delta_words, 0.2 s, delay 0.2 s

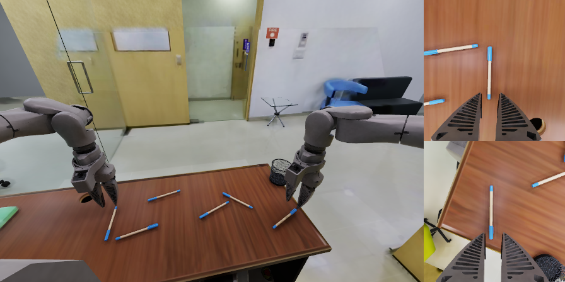R 316 528 445, 0 100 1, -57 0 82, 34. L -386 527 440, 0 100 0, -98 0 -22, 35. Base. Camera 589, 0 51 86, 100 0 0

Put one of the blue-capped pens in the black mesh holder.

R right 3 down 12 away 1 cw 1 tipleft 1 close 6 L right 0 tipaway 0 open 1
